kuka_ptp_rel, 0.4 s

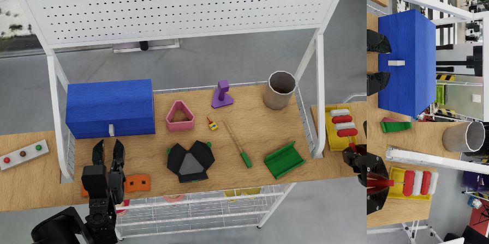R joints -19 -90 33 -124 -105 37 -43, 457 -404 198, 62 -14 -78, 6 -97 22, 11. L joints -75 60 -121 -118 78 -24 59, 544 207 184, 94 -3 -34, -3 -100 0, 29. Camera 146 60 1100, 43 -5 -90, -11 -99 0

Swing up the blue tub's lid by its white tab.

R: PTP_REL {A1 -1.09, A2 7.21, A3 -0.07, A4 2.89, A5 -0.09, A6 4.78, A7 -9.22}
R: GRIP(0.0)
L: GRIP(28.2)
